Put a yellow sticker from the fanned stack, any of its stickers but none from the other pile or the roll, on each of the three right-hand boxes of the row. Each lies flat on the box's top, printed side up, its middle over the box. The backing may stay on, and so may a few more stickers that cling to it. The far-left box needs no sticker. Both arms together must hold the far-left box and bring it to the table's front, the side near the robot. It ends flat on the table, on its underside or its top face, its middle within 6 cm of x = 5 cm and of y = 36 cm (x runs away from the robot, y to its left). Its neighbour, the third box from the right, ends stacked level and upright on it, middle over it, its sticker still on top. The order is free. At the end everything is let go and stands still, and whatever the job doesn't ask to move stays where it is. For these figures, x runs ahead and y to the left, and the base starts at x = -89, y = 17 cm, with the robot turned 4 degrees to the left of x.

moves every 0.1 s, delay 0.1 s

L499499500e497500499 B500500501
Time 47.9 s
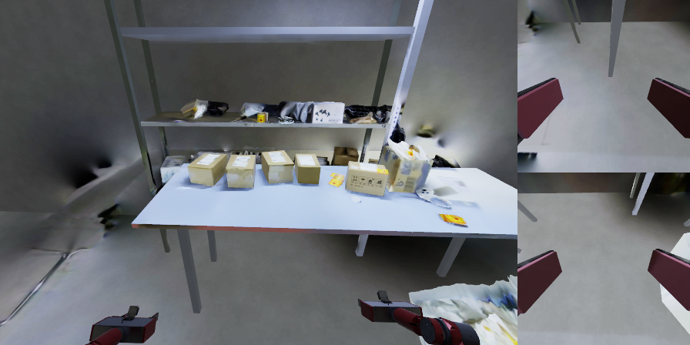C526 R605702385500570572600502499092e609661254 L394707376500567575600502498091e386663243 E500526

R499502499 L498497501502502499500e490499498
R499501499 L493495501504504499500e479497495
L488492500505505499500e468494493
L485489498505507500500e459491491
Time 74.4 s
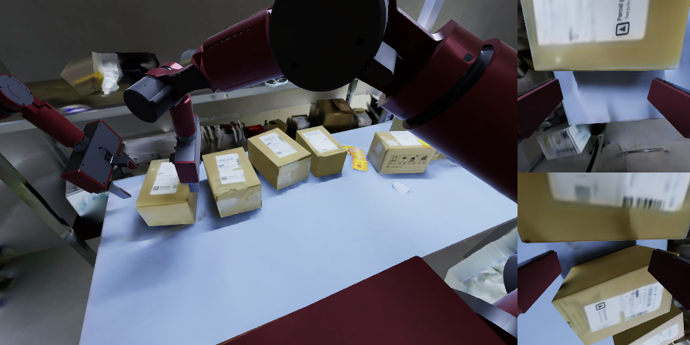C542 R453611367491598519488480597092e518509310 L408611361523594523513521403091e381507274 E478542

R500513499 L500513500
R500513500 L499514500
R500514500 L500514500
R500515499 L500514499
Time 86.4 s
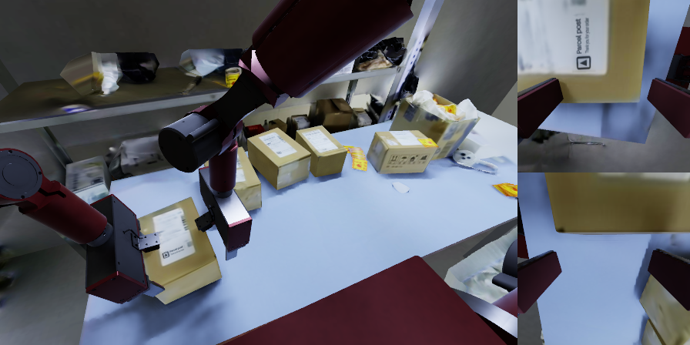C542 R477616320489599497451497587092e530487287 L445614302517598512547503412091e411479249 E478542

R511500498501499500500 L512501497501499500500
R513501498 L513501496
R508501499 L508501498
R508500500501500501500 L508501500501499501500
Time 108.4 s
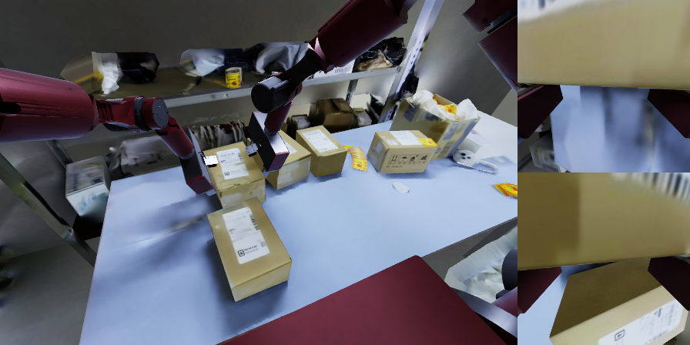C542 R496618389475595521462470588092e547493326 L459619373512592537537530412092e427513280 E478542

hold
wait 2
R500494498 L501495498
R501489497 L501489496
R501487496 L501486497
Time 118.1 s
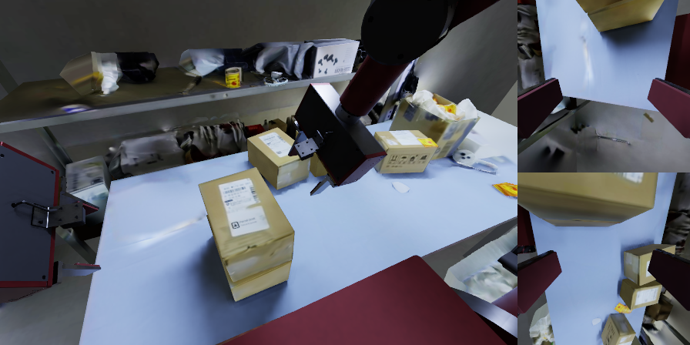C542 R521579337474594521462470587092e581465270 L431581298512592537536531412092e393467213 E478542

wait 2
R498501501e500500502
R495501502499501503500e501500506
R491502504499502505500e502500508
R486502506499503507500e501500512
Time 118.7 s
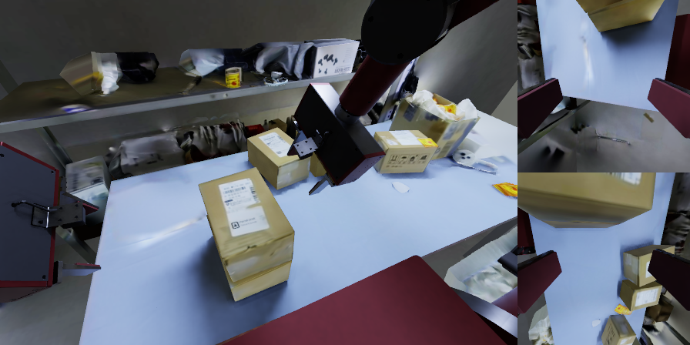C542 R520579337472594521463469588092e581465271 L431581298512592537536531412092e393467213 E478542

R482502508499504509500e502501515
R479502510499505511500e503501520
R476501512498506513500e504502523
R475501515498507515500e503503526
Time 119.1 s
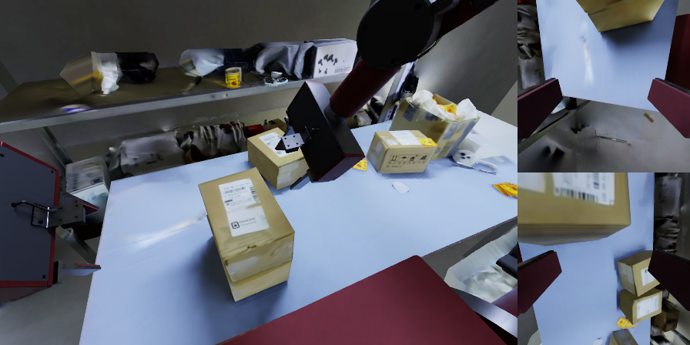C542 R512580342460589523474465590092e582465278 L431581298512592537536531412092e393467213 E478542

R475500518498509516500e504504529
R476499521497511517500e504505531
R478498525497512517500e504507533
R481497529497514518500e505509535
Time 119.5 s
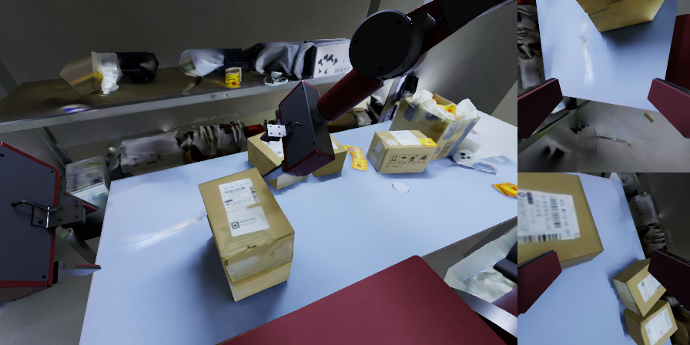C542 R501579350443577527497465594092e584467291 L431581298512592537536531412092e393467213 E478542

R485497532497514518500e506510536
R490498536497516518500e507513538
R497499540496520518500e507515539
R505500543497521517500e507516537
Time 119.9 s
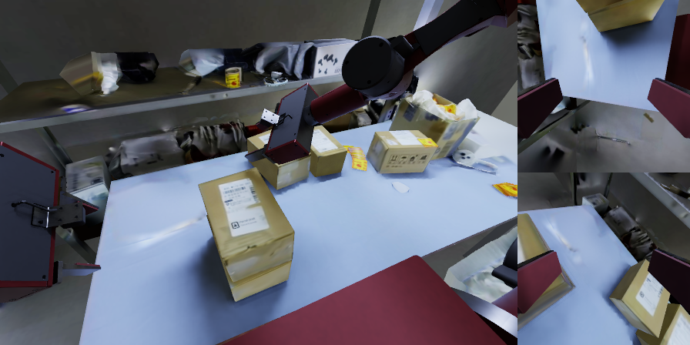C542 R495578365431561539529473592092e586471306 L431581298512592537536531412092e393467213 E478542

R512503545498521517500e507518537
R520506546498522516500e508521537
R528509545498523514500e509522536
R536512544498525513500e509523534
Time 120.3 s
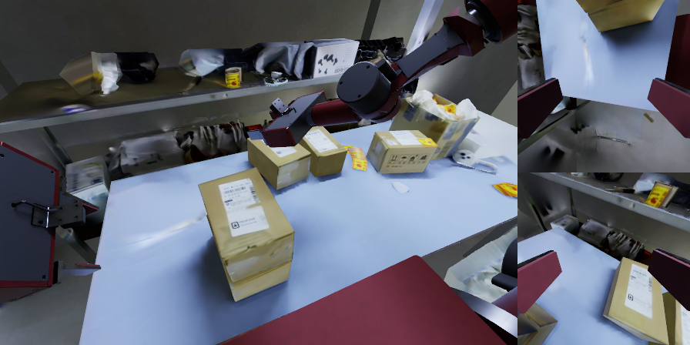C542 R501578385434545561562487577092e589479322 L431581298512592537536531412092e393467213 E478542

R544515541498525512500e509524532
R550518536499525510500e510525530
R555520532500525508500e510527529
R559521526500525507500e510527527
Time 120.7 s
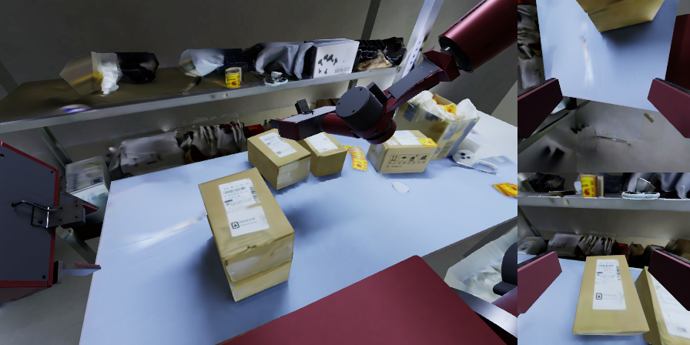C542 R520584403455536582588501548092e593490336 L431581298512592537536531412092e393467213 E478542

R562521521501524505500e510527525
R563521515501523503500e511527522
R562520509501523502500e510526520
R560519503502521501500e509525518
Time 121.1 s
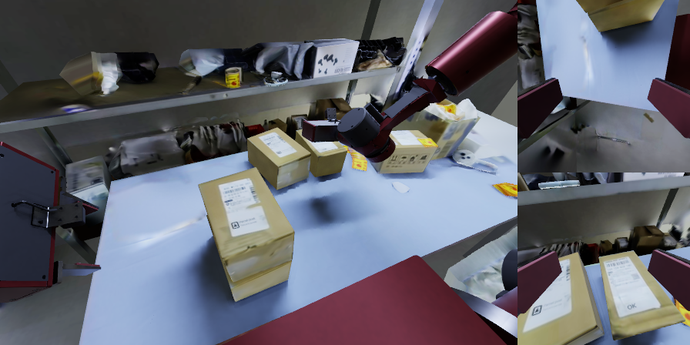C542 R547592411485532594599507513092e598501346 L431581298512592537536531412092e393467213 E478542

R558517499502519500500e509524516
R555514496502518499500e510522513
R549511493502516498500e509521512
R543510491502514498500e508519510
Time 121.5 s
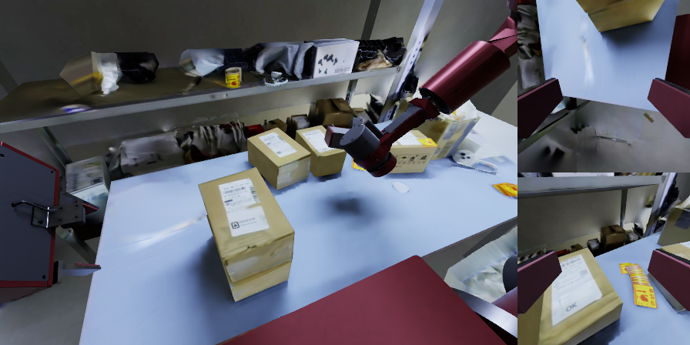C542 R571598411512528595599507485092e602511353 L431581298512592537536531412092e393467213 E478542

R538508491502513498500e506517508
R531506491501510497500e506514506
R524504492501507498500e505510504
R517503494501506499500e503507503
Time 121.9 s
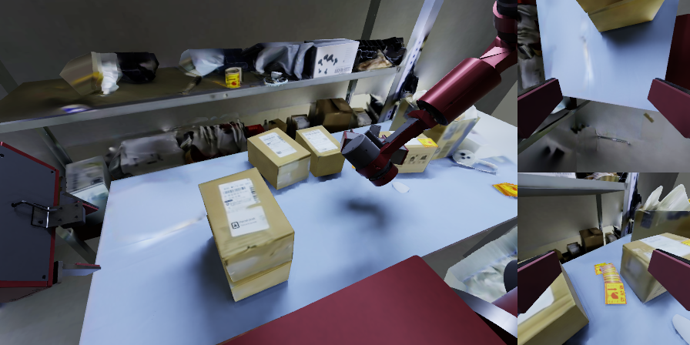C542 R585601408528526592595504470092e604517356 L431581298512592537536531412092e393467213 E478542

R509502497500503499500e501505502
R503501499e501502501
hold
hold
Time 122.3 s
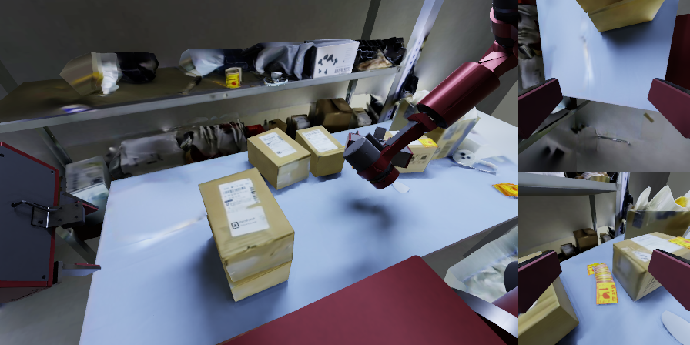C542 R590602406533525591594503465092e605520357 L431581298512592537536531412092e393467213 E478542

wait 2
R500507503e500507503
R500524512501496501500e502522510
R500544519501492501500e505538515
R501558520500490500500e507549517
R502562515499489499500e508551514
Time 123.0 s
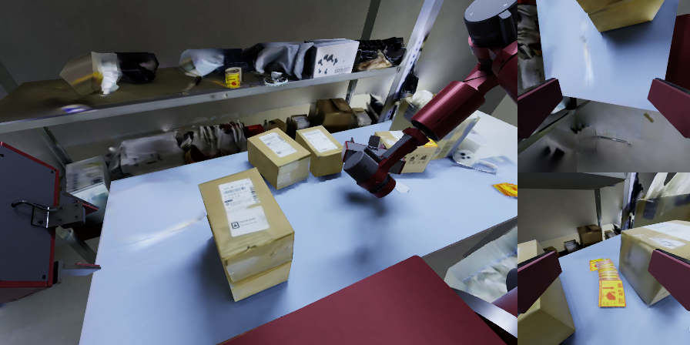C542 R590615412526524594596505472092e607529361 L431581298512592537536531412092e393467213 E478542

R504553509499489498500e509543509
R504535503499493499500e506528505
R502514500e502511502
R500503500
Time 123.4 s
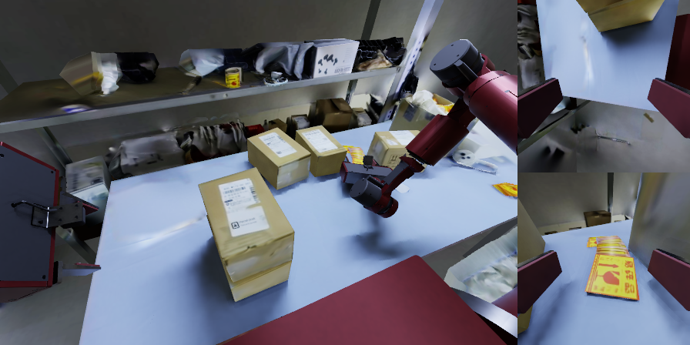C542 R591633415515525596599503484092e610545365 L431581298512592537536531412092e393467213 E478542

hold
hold
hold
R502500499500504500484
R504500498500508500484
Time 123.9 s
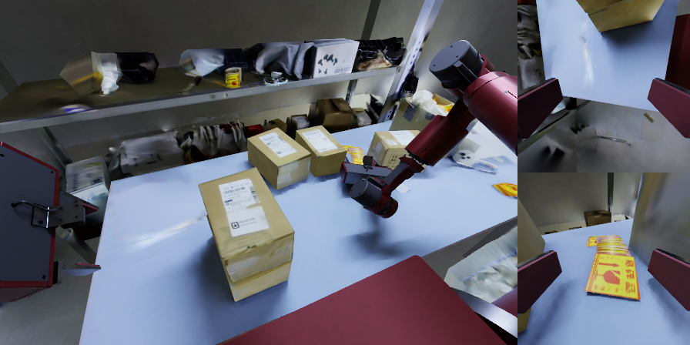C542 R591633415515525596599503483086e610546365 L431581298512592537536531412092e393467213 E478542

R503500499500506500500e510512499
R503501499500506500500e513513498
R506501498500507500500
R504501498500507500500
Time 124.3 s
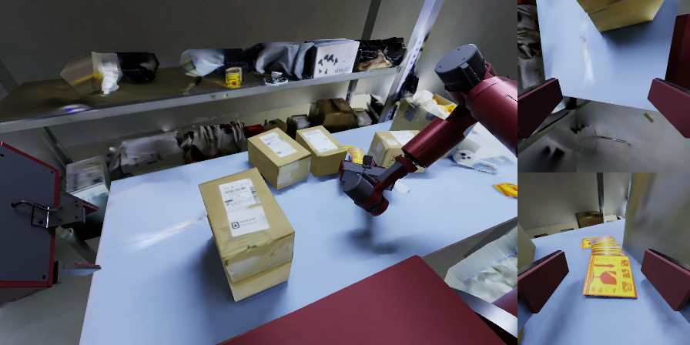C542 R593633415525525594596503473077e612549365 L431581298512592537536531412092e393467213 E478542

R502501499500504500500
R500502500e507507499
R500502500e508509499
R501503499
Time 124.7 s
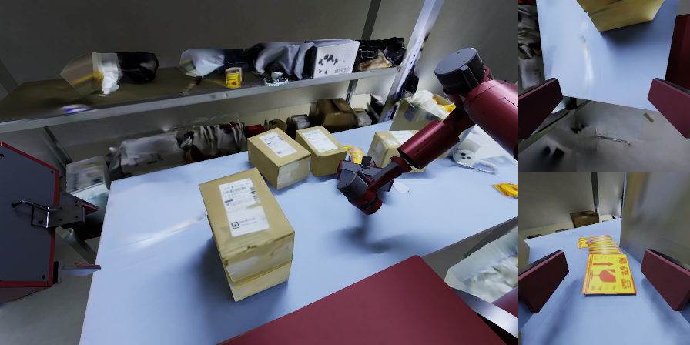C542 R593634415529525592595503469077e612551365 L431581298512592537536531412092e393467213 E478542

R500503500
R500503500
R500502500
R500502500
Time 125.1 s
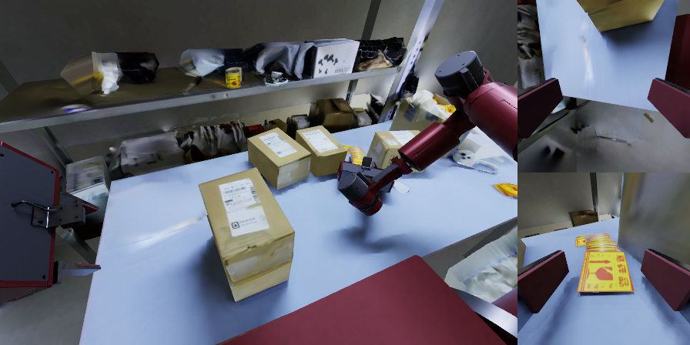C542 R593635414530525592595503469077e613553365 L431581298512592537536531412092e393467213 E478542

R500503500e505507499
R500503500e506508499
R501503500
R500502500
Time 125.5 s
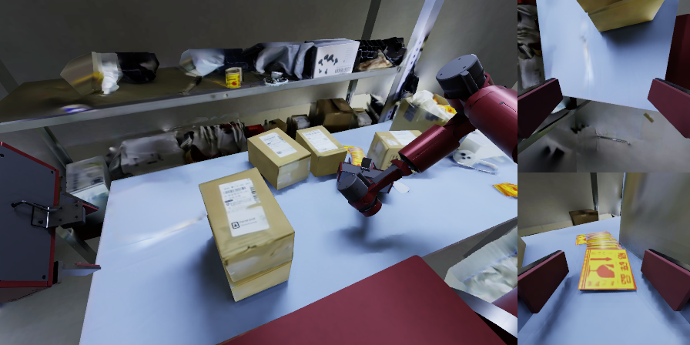C542 R593636414529525592595503469077e614554365 L431581298512592537536531412092e393467213 E478542

hold
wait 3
R500502500
R500503500
hold
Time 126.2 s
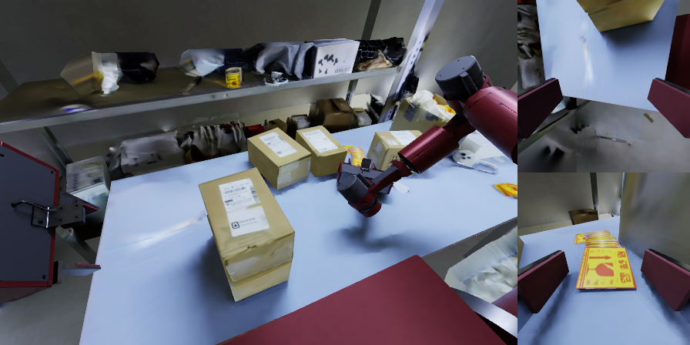C542 R593637414530525592595503469077e614555365 L431581298512592537536531412092e393467213 E478542

R500500499500500500464
R500500500500500500464
R500500500500500500488
R500500500500501500488
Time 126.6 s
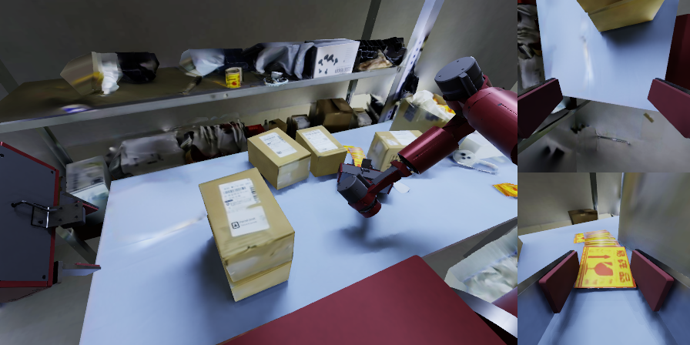C542 R594637414530525592595503469052e614555365 L431581298512592537536531412092e393467213 E478542

R500501500500500500488
R500497500
R500493500
R500495500
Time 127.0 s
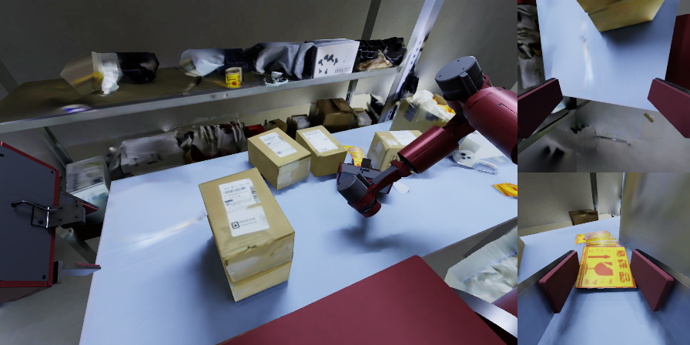C542 R593636415529525592595503469052e614555365 L431581298512592537536531412092e393467213 E478542

hold
hold
hold
R501495500500501500506
R500489500
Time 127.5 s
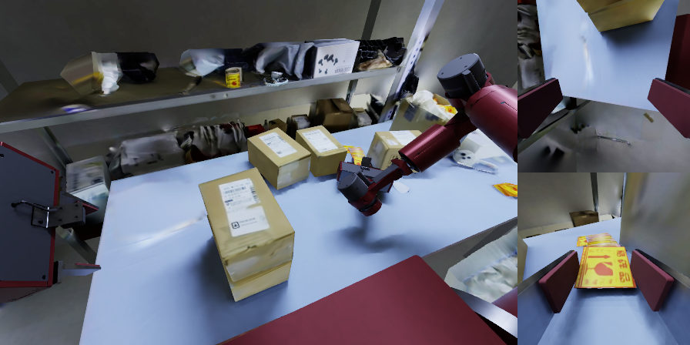C542 R593635415530525592595503469052e615553365 L431581298512592537536531412092e393467213 E478542

R500489500
R500489500
R500487500
R500486501
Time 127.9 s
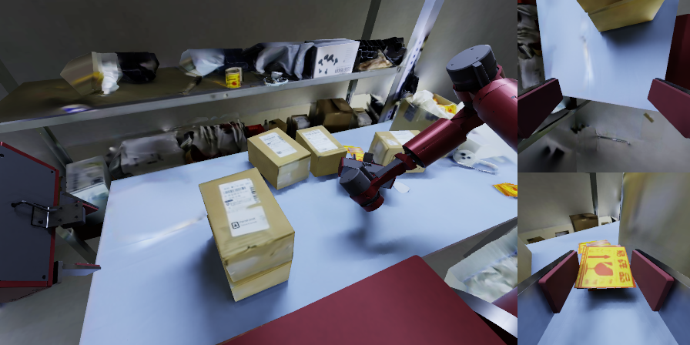C542 R593630414530525592595503468053e616550364 L431581298512592537536531412092e393467213 E478542

R500487501
R500487500
R501486500
R500486500
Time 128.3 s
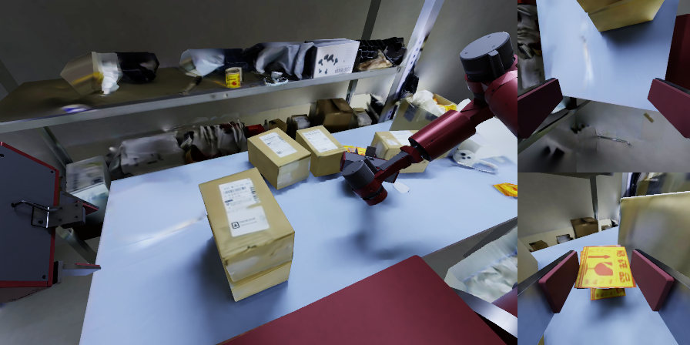C542 R593623415530524592595503468053e618545362 L431581298512592537536531412092e393467213 E478542

R500489500
R500489500
R500487500
R500486500
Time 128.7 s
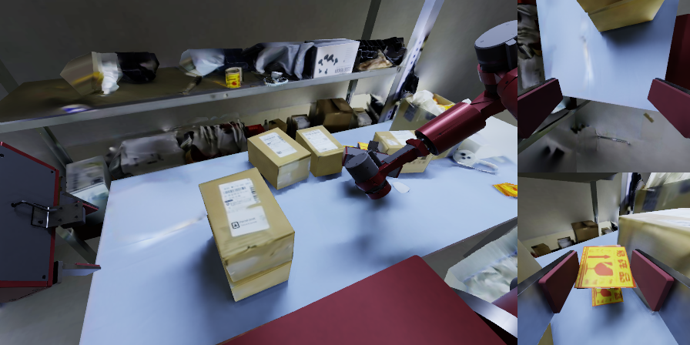C542 R593618415530524592595503468053e620540361 L431581298512592537536531412092e393467213 E478542

R500486500
R500486500
R500486501
R500486501
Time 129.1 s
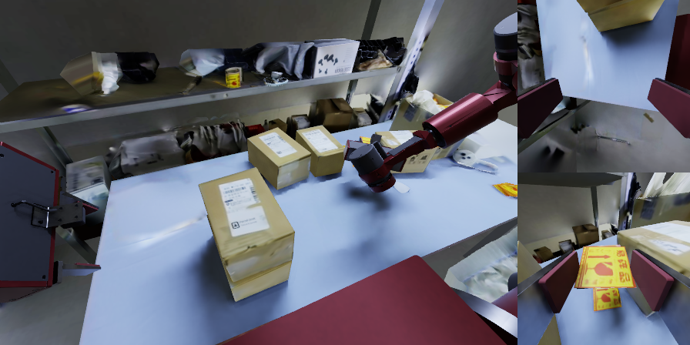C542 R593613414530524592595503468053e621536359 L431581298512592537536531412092e393467213 E478542

R500489500
R500495500
hold
hold
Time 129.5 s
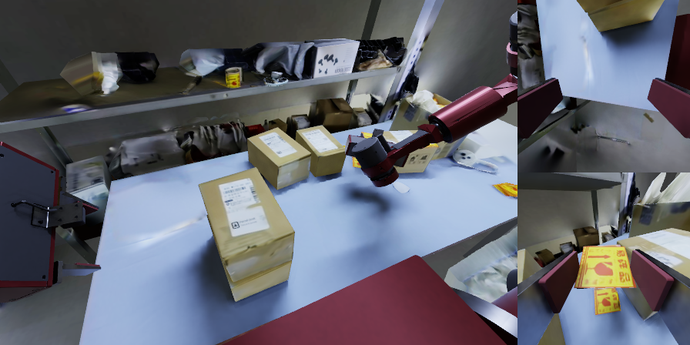C542 R594608415530524592595503468053e623533357 L431581298512592537536531412092e393467213 E478542

hold
R494501501499498500500
R488501502498497500500
R486501503498498500500
R487502503498498500500
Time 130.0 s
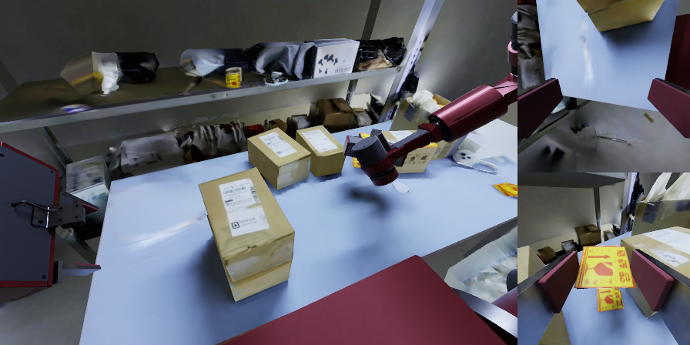C542 R592609415529526592595503470053e623532357 L431581298512592537536531412092e393467213 E478542

R486502503497497500500
R486501503497497500500
R487500503498497500500
R486500503498497500500
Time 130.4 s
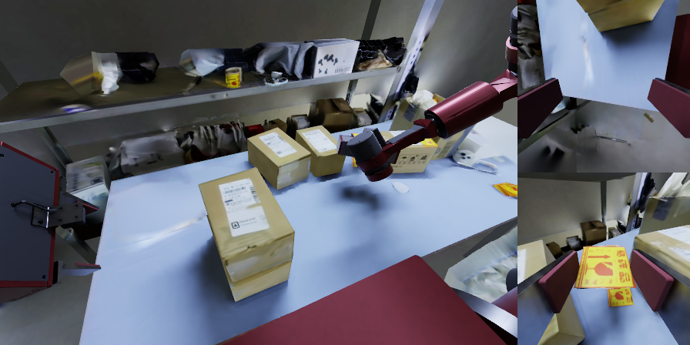C542 R586609416525530592596501473053e621531358 L431581298512592537536531412092e393467213 E478542

R486500504498497500500
R486500504498497501500
R490501502
R490500502499498500500
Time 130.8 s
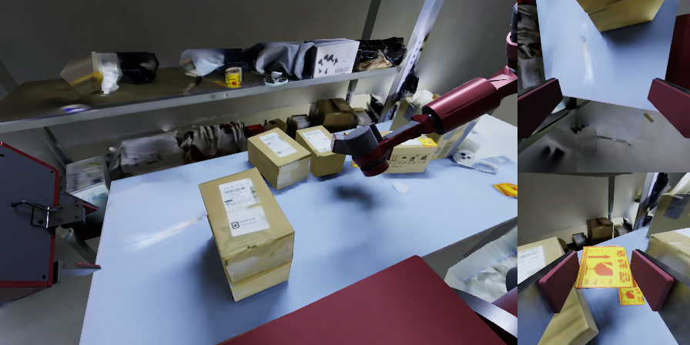C542 R579609418520533592598501478053e619530358 L431581298512592537536531412092e393467213 E478542

R487500502498497500500
R486500502498497500500
R486500503499497500500
R486500503499496500500
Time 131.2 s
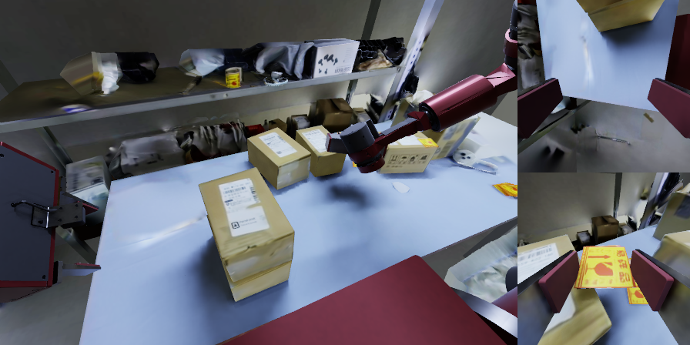C542 R574609419517535592598501482053e618529358 L431581298512592537536531412092e393467213 E478542

R489499502498497500500
R489499502498498500500
R487499502499497500500
R487499502499497500500
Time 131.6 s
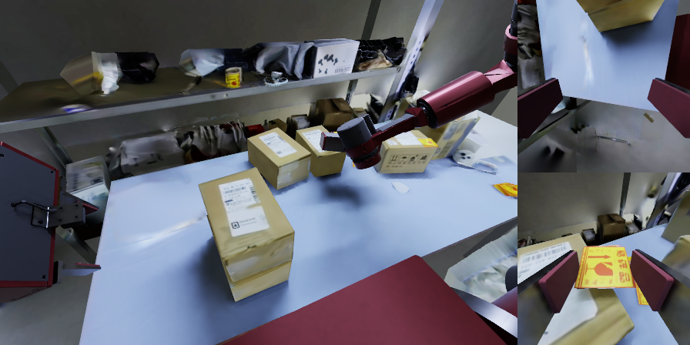C542 R569609419513537592599500486053e616528358 L431581298512592537536531412092e393467213 E478542

R487499502499497500500
R488499501499497500500
R490499501499497500500
R492499501
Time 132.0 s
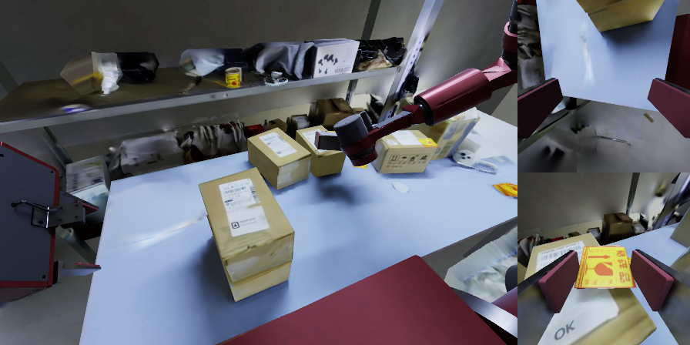C542 R564608420508539592600500491053e615527358 L431581298512592537536531412092e393467213 E478542

R492499501499499501500
R492499501499498500500
R493499501499498500500
R494499500
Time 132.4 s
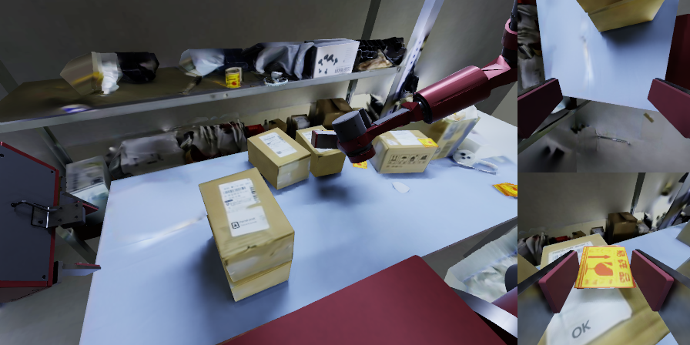C542 R560608421506540592600500494053e614526358 L431581298512592537536531412092e393467213 E478542

R494499500500498500500
R494500500
R495500500
R496499501499499500500
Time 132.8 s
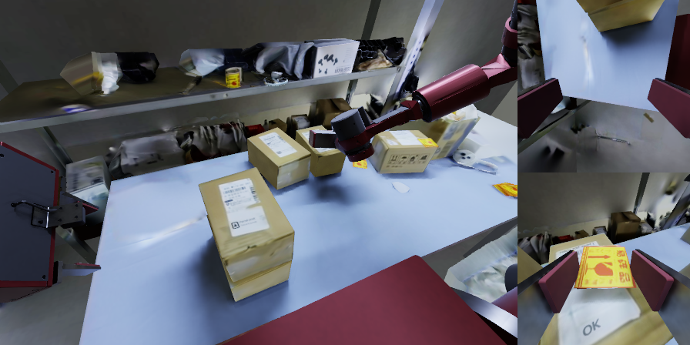C542 R558608421504540591600500496053e614526358 L431581298512592537536531412092e393467213 E478542

R496500501
R496499500
R497500500500499500500
R497500500
